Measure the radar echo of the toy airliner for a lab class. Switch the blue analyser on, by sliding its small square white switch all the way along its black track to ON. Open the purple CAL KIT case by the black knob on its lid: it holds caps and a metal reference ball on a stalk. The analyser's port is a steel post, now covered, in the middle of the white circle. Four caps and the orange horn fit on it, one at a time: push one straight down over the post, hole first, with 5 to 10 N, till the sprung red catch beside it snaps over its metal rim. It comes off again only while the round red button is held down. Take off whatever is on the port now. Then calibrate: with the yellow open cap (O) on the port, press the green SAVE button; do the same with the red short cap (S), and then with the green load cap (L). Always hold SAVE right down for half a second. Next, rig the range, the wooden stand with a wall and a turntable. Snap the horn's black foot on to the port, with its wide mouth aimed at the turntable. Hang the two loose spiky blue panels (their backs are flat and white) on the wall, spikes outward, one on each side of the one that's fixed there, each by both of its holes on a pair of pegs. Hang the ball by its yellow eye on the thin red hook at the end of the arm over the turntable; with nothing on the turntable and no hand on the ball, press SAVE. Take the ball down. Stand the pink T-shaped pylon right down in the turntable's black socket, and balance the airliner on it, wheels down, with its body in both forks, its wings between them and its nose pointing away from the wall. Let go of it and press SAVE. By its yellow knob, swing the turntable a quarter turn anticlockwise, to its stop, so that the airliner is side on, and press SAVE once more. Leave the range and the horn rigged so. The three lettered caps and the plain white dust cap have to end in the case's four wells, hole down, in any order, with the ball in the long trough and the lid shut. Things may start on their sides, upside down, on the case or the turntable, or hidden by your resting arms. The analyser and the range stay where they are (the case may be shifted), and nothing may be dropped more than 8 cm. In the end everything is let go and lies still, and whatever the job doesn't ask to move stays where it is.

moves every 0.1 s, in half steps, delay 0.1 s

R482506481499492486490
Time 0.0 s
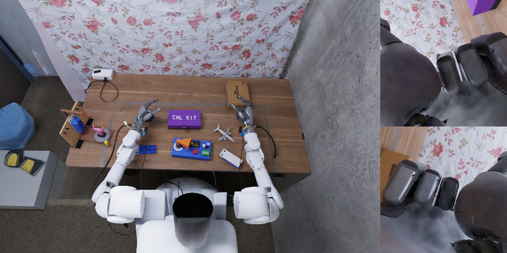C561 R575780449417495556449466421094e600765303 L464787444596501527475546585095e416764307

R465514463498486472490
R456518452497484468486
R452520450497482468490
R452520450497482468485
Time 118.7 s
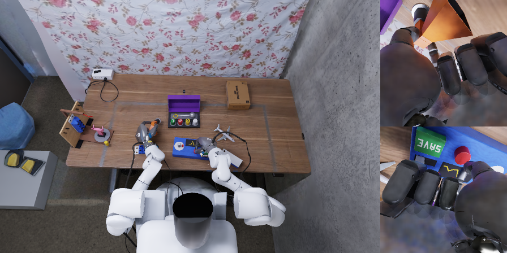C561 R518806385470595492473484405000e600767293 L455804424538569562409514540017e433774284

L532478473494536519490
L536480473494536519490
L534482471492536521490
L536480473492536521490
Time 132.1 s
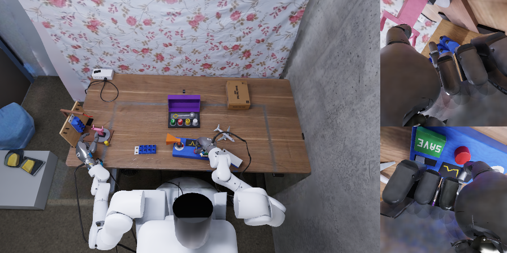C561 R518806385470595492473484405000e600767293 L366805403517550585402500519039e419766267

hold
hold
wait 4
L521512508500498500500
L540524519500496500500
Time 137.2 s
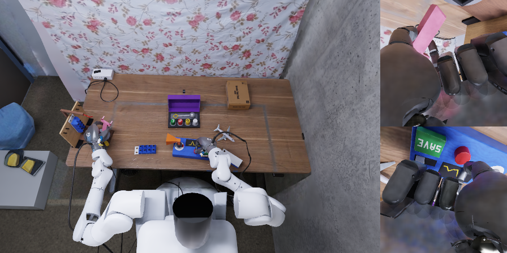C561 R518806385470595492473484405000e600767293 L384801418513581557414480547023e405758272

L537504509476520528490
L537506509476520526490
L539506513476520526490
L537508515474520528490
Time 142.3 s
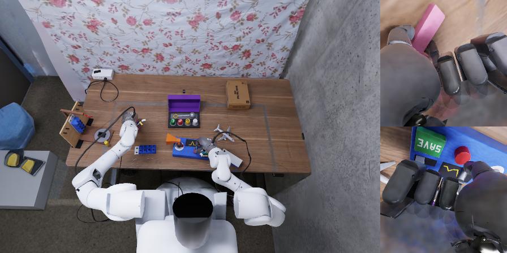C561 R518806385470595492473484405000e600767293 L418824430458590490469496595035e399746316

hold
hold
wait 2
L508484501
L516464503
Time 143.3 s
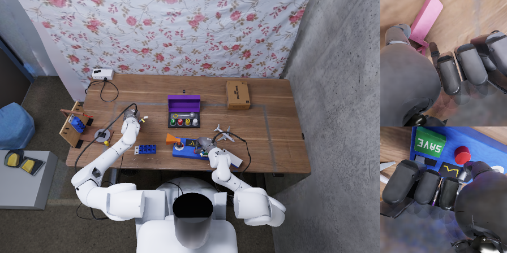C561 R518806385470595492473484405000e600767293 L423816429460591489470498595042e398744316

L500478452499512486500
L506478451501512488508
L521472444501514484508
L515474443501512486505
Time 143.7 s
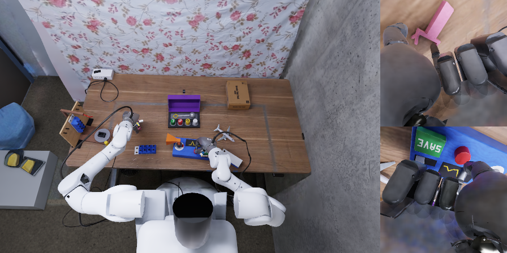C561 R518806385470595492473484405000e600767293 L426811420471595492479501598051e390737307

L522476446503512486510
L531478443505512486509
L531482443503510488505
L533496443503508486507
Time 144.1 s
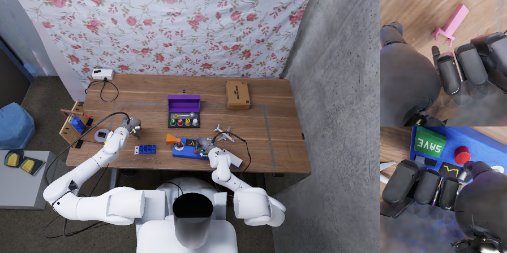C561 R518806385470595492473484405000e600767293 L432807409481598497487501599061e384727298

L533506443503508486507e496492448
L531514443501508488500e501514444
L519510464501504490500
L514512475501502492500
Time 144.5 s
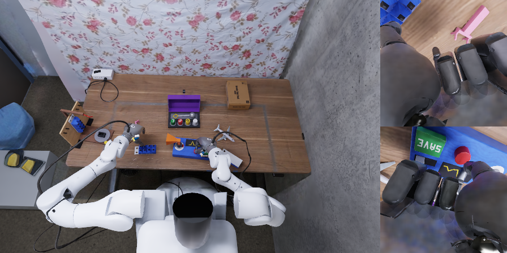C561 R518806385470595492473484405000e600767293 L439807399490600499493500600066e383725289

L514514479501502492500e509532463
L514518475499502492500e513540459
L508514481499500492500
L505510488
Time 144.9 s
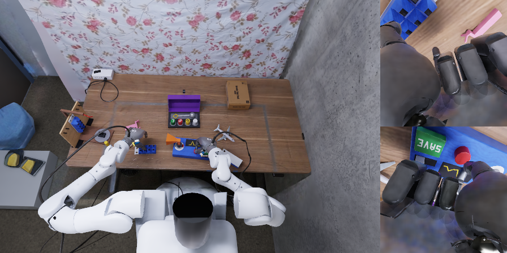C561 R518806385470595492473484405000e600767293 L442810394496600499495500600066e385729284

L503508490502500496500
L505508490e508520477
L505508490500500496500e510524477
L505506490500500494500
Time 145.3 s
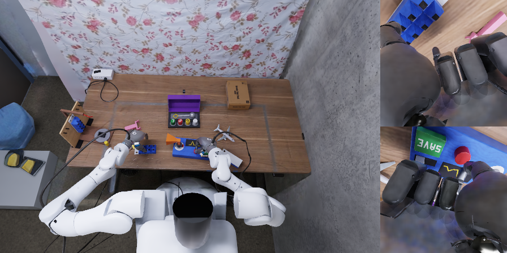C561 R518806385470595492473484405000e600767293 L443812392498600500496500600066e385731280

L501504494
L500504498
hold
hold
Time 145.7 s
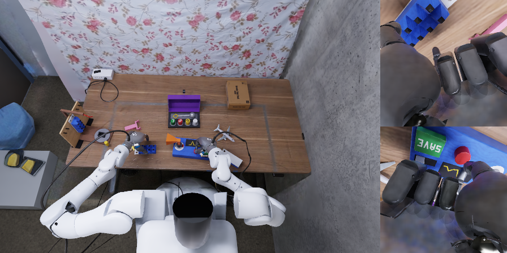C561 R518806385470595492473484405000e600767293 L444813390500600499496501600066e386732279

L496498504
L496498504
hold
hold
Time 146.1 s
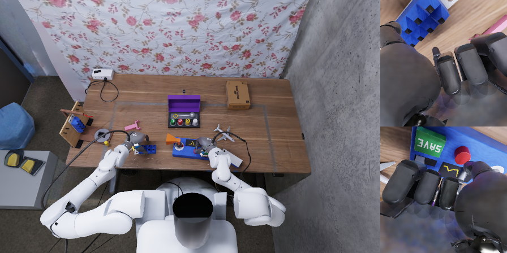C561 R518806385470595492473484405000e600767293 L444813390500600500496500600066e386733279

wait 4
L500530496
L500554494
L501564488
L503542492
L502524496
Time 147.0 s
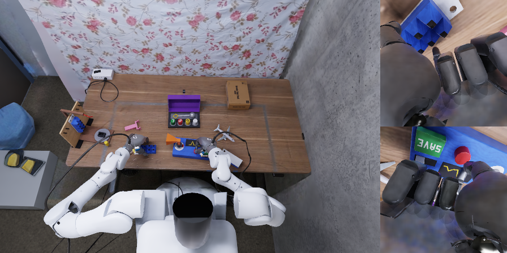C561 R518806385470595492473484405000e600767293 L443821390500600500496500600066e388736279

L502516498
L502512496500500498478
L504506496500500498478
L504502496498500500490
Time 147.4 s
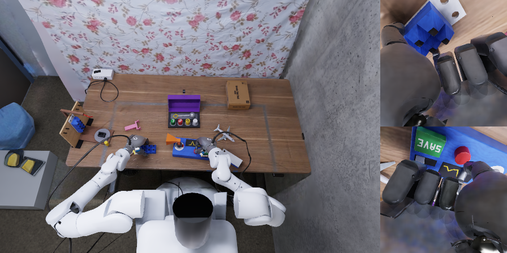C561 R518806385470595492473484405000e600767293 L443823390500600501496499600053e388737279

L502502496
L502504496
L502504496
L502504496500500500477
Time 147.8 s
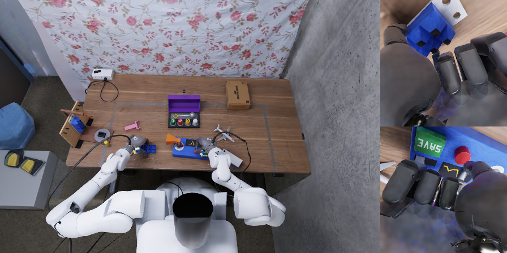C561 R518806385470595492473484405000e600767293 L444823390500600500495500600049e388737279

L502502496500500500477
L500502496498500500477
L500502498
hold
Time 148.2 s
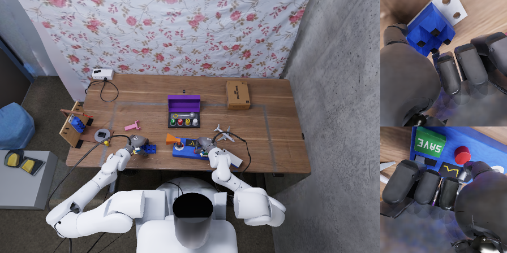C561 R518806385470595492473484405000e600767293 L444823390500600500495500600049e388737279

hold
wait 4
L500472498
L500442498
L499448506
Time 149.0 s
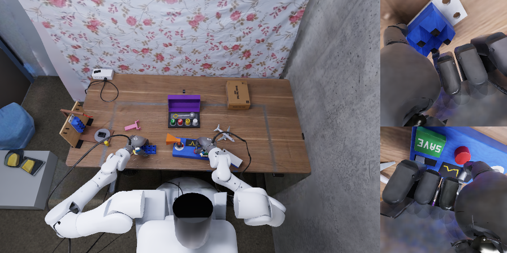C561 R518806385470595492473484405000e600767293 L444821389501600498495502600049e388736279

L497472510
L498494504
L500494506
L501492508
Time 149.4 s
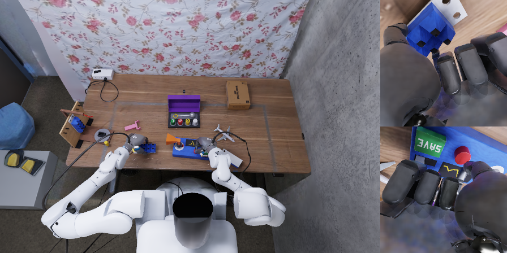C561 R518806385470595492473484405000e600767293 L444817389500600499496501600049e387734278

L501492508
L500494506
L500496504
L500496502
hold
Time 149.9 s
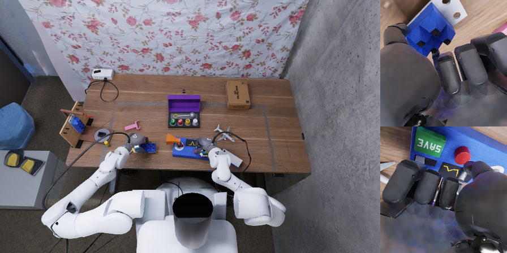C561 R518806385470595492473484405000e600767293 L444817389500600499495501600049e387734278

hold
hold
hold
R530498494504504502514 L474490506501500512490
R559496489508508505511 L449478512504500522490
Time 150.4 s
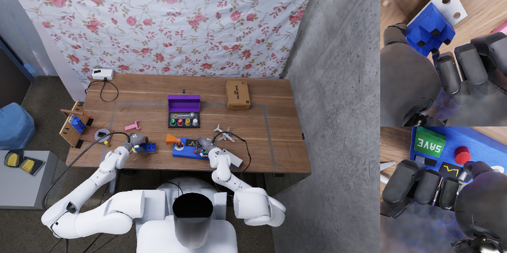C561 R518806385470595493473484405001e601766292 L443816390499600499495501600049e386733279

R573496486508510505508 L441470517504500526490
R575496486506510505515 L443470511502500526490
R577496484509510507515 L443470509502502528490e497488492
R577498484508512505508 L443470511502502526490e501498490
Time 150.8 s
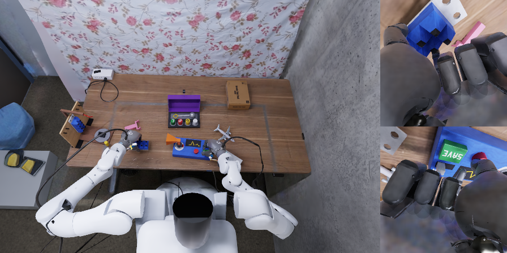C561 R530805382464593500469488406018e608760278 L432811392481598501496498600049e384727280

R579502479506512503518 L445472509502500524490
R578502477506512505517 L443470509502502526490
R576504478504512506509 L444472507500502526490
R578508475504514504518 L444472505500502528490e501500492
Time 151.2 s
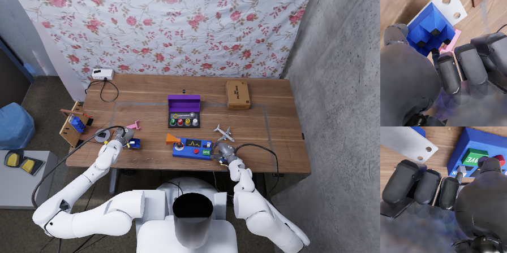C561 R544805378460591507463491408037e612752262 L420806394464593502497496600049e383725279

R580508473504514502518 L442472505500504528490e503506486
R576510472502514502510 L448476504502504522490
R576510474504512502513 L442474505502504524490
R576510474504512502512 L440478499500504528490
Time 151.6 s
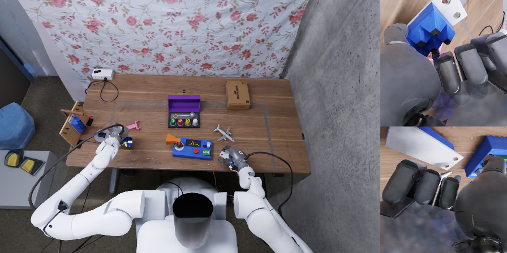C561 R557806374458590514455493411056e611745248 L410801395448585504501495600049e383724278

R576512472504512502507 L444480501500504528490e501502492
R574510472504510502500 L446482501498504526490e503510490
R576510472504510500500e495462462 L444484499500504524490
R576510476504510500500 L444480503502504524490
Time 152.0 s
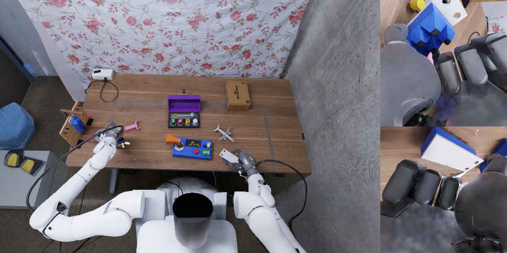C561 R571807369457588521449496414064e608738238 L399797395433574506505496600049e383723276

R574510474504510500500 L444486499500504526490
R578508473506510500500 L442490497500504528490
R574508476506508500500 L446490497500504526490e503508488
R547506484502506498500 L437494495499504530490e505510486
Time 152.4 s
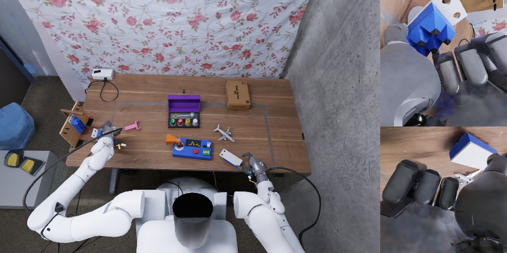C561 R583807365458587526445499417064e607733233 L389794395422562509509496600049e383721275

R519504492 L428494498501504534490
L452498496502504522490
L453506494500504522490
L436504497503504532490
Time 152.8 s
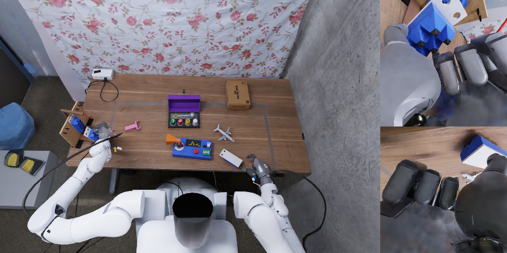C561 R588808364459587528443500418064e607732231 L378792395412546513513497599049e383722273

L452506496500502522490e503512494
L453516494500502522490e505518494
L438512501505504532490
L430520502505502534490
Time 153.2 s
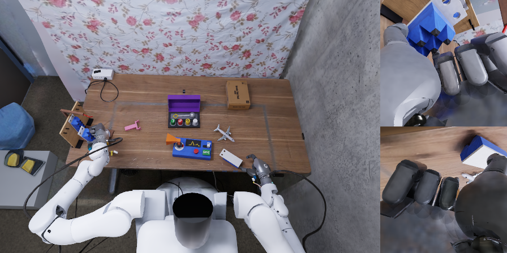C561 R588808363460587528442500418064e607732231 L367792395405526517517498599049e384723273

L442526499502502530490
L452520502502502524490e508530505
L474514500501500514490e510530497
L476510500500498506490
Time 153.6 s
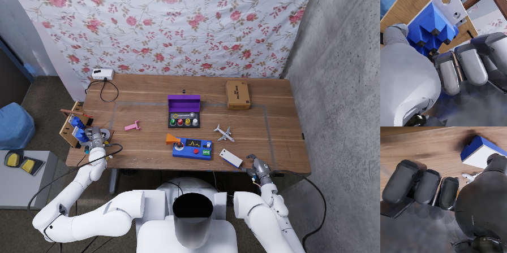C561 R588808363460587528442500418064e607732231 L356796396402507519519499598049e384726275

L476504504
L472502502500498506490
L476500504
L480502502500500504490
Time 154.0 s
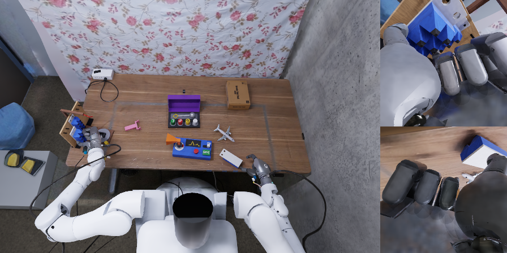C561 R588808363460587528442500418064e607732231 L352797396402504519519500598049e385728275

L482500503e506514496
L482500501502500504490e506516496
L480500502
L486500501500498504490
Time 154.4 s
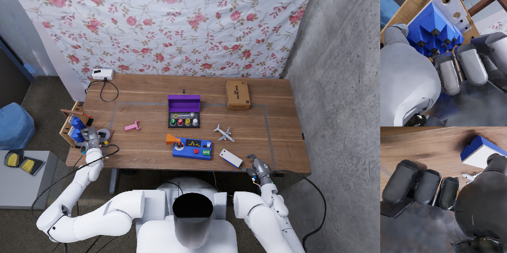C561 R588808363460587528442500418064e607732231 L349797397402502519519500598049e386730275

L492500501
hold
hold
hold
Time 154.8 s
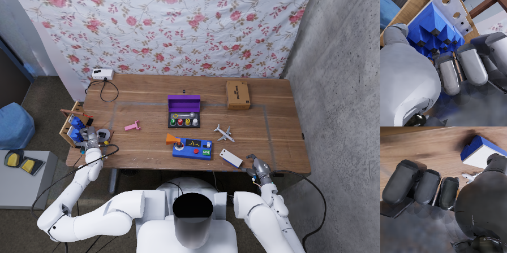C561 R588808363460587528442500418064e607732231 L348797397402501519519500598049e386731275

hold
L492500499
L488500501500502500490
L486500501
L484500499500502500490
L484500501
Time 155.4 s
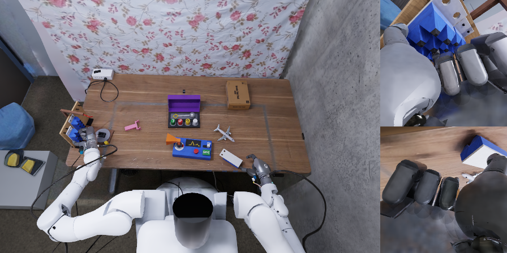C561 R588808363460587528442500418064e607732231 L346797397402501520520500598049e386730275

L482500501
L488498503
L488498503
L488500503
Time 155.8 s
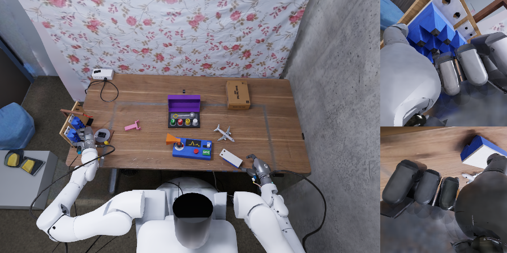C561 R588808363460587528442500418064e607732231 L343798397402501520520500598049e386730275

L488500503
L488502503
L488502503
L490502503
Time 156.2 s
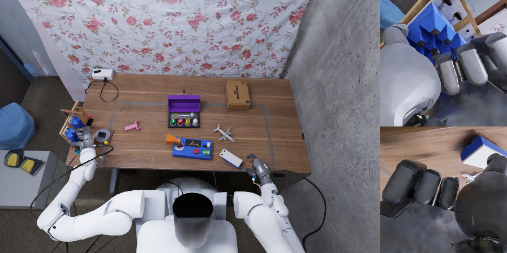C561 R588808363460587528442500418064e607732231 L341798398402501521521500598049e386730276

L496500502
L500500500
Le503508494
hold
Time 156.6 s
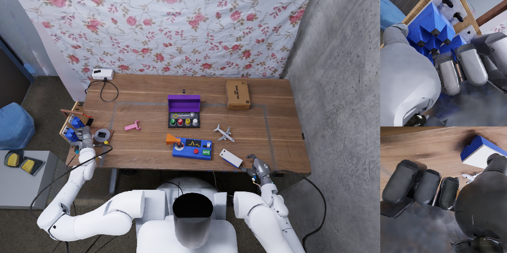C561 R588808363460587528442500418065e607732231 L340798398402500520520500598049e386731276

hold
hold
hold
R491520507
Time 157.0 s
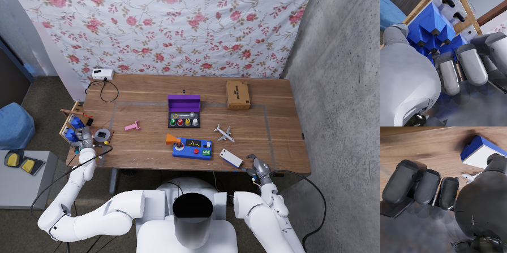C561 R588808363460587528442500418065e607732231 L340798398402501520520500598049e386731276

R481542512498500500500
R471554514 L500502500500500500507
R469554515496500502500
R477538510 L500502500500500500518
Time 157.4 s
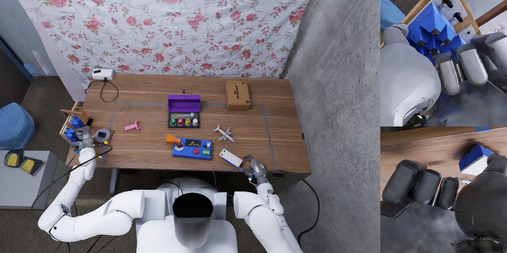C561 R586814365460587528442499418065e606736234 L340798398402501520520500598049e386731275

R485522507 L500502498500500500518
R494510504500500500480 L518502495500500500510
R498504502500500500480 L537502489
R498502502500500500467 L551502488
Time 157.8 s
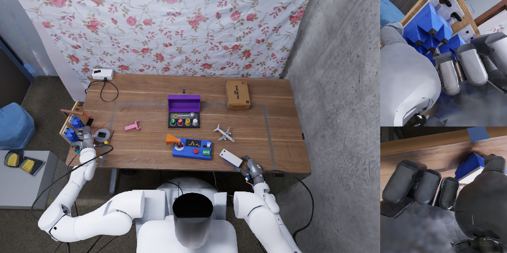C561 R583820366459587527442498419053e606739236 L342798398402500520520500598061e386732275

R498502502500498500476 L549504490
R498502502500498500476 L534504493
R500502500500500500460 L518506495
R500502500500500500460 L506506496
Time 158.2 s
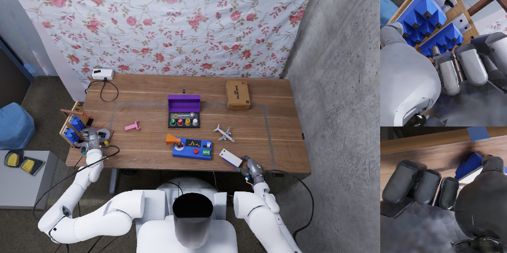C561 R583820367459587527442498418050e606740237 L350797397402500520520499598061e386732274

R500502500500500500460 L502504496
L500504496
L500504498
R500488498
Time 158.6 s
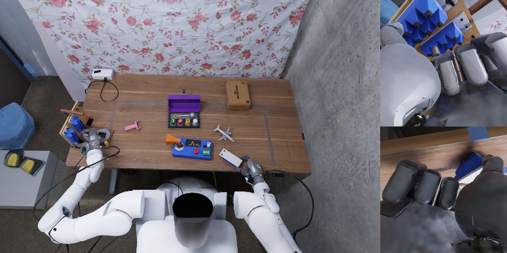C561 R583820367459587527442498418050e606740237 L350798396402501520520499598061e386732274

R500480498
R500474500
R500474502
R500476502
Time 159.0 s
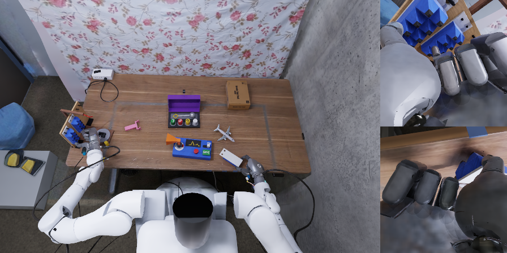C561 R583817366460588526442498418050e606738236 L350798396402501520520500598061e386732274

R498478502
R498480502
R498480502
R500484502
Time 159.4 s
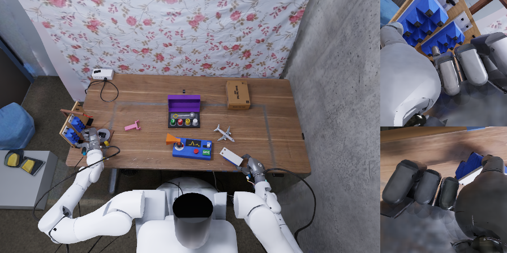C561 R583814366460588526442498418050e606737235 L350798396402501520520500598061e387732274

R500490500
R500494500
R498494500
R498494502
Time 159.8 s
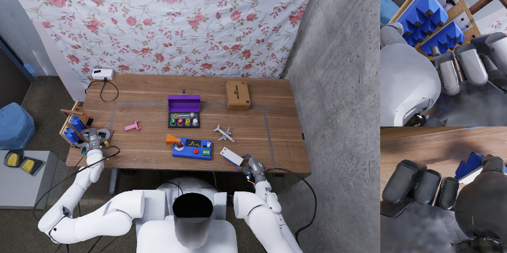C561 R583813366460588526442498418050e607737235 L350798396402501520520500598061e387732274

R498494502
hold
hold
hold
